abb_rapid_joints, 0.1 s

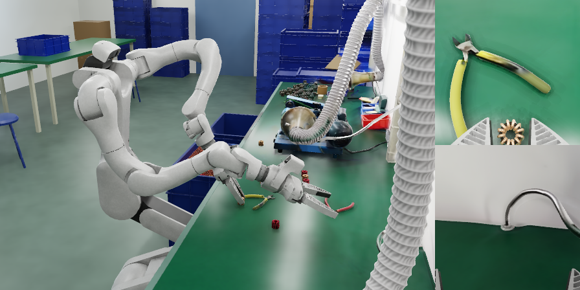R joints -67 0 0 -102 1 -54 1, 518 -219 134, 91 3 -42, 2 -100 -2, 119. L joints -24 11 138 -126 -161 -36 53, 216 7 26, 50 0 -87, 0 -100 0, 36. Base. Camera 279 -1521 805, -10 93 -34, 99 10 0
T_ROB_R: MoveAbsJ [-66.9,0.0,0.1,-101.9,0.9,-54.2,1.1], vmax, fine, tool0;
T_ROB_R: g_MoveTo 118.6;
T_ROB_L: MoveAbsJ [-24.2,10.7,137.8,-126.5,-160.5,-36.3,52.9], vmax, fine, tool0;
T_ROB_L: g_MoveTo 36.4;
Set_base [0.0,0.0,0.0];

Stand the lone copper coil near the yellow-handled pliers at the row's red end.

T_ROB_L: MoveAbsJ [-24.2,10.3,138.1,-126.5,-161.0,-36.6,52.1], vmax, fine, tool0;
T_ROB_L: g_MoveTo 36.9;
Set_base [-0.1,0.0,0.0];
